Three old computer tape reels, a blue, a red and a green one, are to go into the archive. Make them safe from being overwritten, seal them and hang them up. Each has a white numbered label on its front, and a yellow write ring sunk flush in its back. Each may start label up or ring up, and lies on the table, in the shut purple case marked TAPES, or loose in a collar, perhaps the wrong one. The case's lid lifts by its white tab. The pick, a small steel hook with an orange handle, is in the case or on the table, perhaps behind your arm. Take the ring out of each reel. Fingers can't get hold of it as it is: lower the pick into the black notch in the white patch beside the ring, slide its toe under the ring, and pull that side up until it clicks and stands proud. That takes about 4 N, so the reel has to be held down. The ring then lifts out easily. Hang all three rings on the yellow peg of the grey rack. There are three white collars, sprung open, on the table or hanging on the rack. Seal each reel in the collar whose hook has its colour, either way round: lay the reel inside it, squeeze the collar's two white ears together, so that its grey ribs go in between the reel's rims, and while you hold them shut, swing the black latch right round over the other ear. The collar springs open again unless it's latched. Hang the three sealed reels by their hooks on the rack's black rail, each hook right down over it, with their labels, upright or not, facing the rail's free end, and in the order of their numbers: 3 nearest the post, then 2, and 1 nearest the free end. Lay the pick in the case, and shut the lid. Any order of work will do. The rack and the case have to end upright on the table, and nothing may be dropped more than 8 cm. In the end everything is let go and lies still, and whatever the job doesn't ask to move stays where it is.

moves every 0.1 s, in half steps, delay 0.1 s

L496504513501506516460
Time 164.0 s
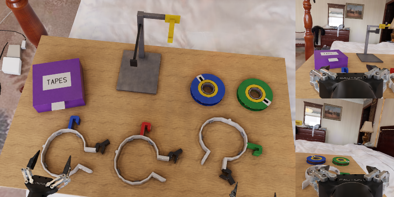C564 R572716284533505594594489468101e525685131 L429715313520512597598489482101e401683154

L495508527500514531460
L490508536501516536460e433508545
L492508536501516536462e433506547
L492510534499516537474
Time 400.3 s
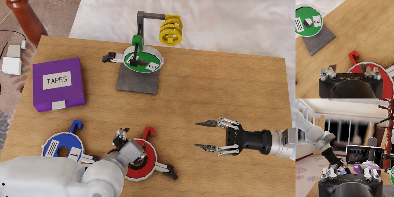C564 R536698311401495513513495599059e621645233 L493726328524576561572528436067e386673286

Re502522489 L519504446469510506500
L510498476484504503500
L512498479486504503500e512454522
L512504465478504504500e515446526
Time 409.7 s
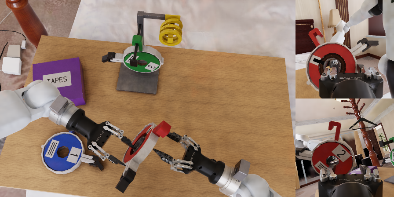C564 R507705308414478546539531587067e619669219 L492692301583515447446504416048e373638283

hold
R487494504
R475490509
R475486509500502502500
R484488511
R485490509
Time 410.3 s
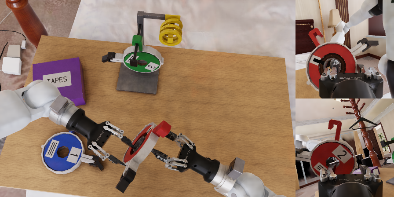C564 R503704309414478547539531587067e618670220 L492692301583515447446504416048e373638283

R488490510e493516497
R490490510e493516495
R492492510
R493496505
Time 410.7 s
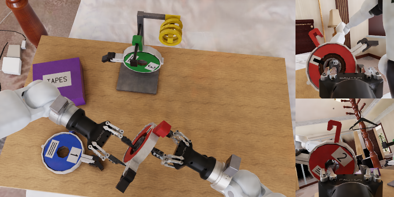C564 R500702311415477547539531587067e617673221 L492692301583515447446504416048e373638283

R493496505
R493496505
R497494505500500500460
R501496504500500500460
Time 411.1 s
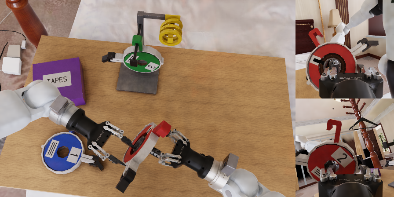C564 R499702312415477547539531587062e616673221 L492692301583515447446504416048e373638283

R503498504500500500460
R500498502500500500460 L500502500500500500460
R500498502500500500460 L500502500500500500460
R500498502500500500460 L500502500500500500460
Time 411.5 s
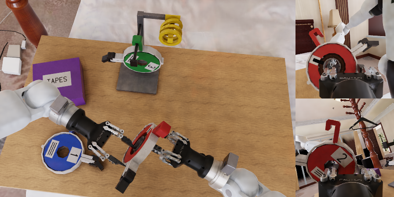C564 R499701312414478547539532587048e616673222 L492692300583515447446504416050e373638283

hold
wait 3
L500502500500500500514
L500502500500500500512
L500500500500500500510
